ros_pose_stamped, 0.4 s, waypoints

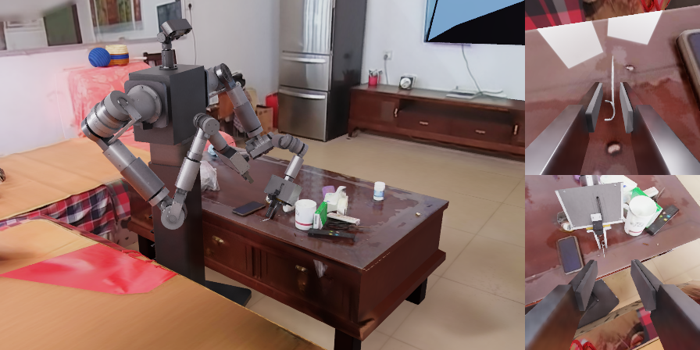R 329 -27 211, 39 44 -81, 76 -65 1, 35. L 379 90 17, -30 -49 -82, -86 52 0, 18. Camera 991 -1675 873, -32 88 -34, 94 34 0
right_pose: {position: {x: 0.3292, y: -0.0271, z: 0.2110}, orientation: {x: -0.864, y: -0.397, z: -0.283, w: 0.126}}
right_gripper: {position: 0.0347}
left_pose: {position: {x: 0.3793, y: 0.0897, z: 0.0170}, orientation: {x: 0.469, y: -0.830, z: 0.148, w: 0.263}}
left_gripper: {position: 0.0176}

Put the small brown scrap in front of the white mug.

right_pose: {position: {x: 0.3291, y: -0.0269, z: 0.2111}, orientation: {x: -0.864, y: -0.397, z: -0.283, w: 0.126}}
right_gripper: {position: 0.0349}
left_pose: {position: {x: 0.3790, y: 0.0903, z: 0.0253}, orientation: {x: 0.469, y: -0.830, z: 0.148, w: 0.264}}
left_gripper: {position: 0.0335}
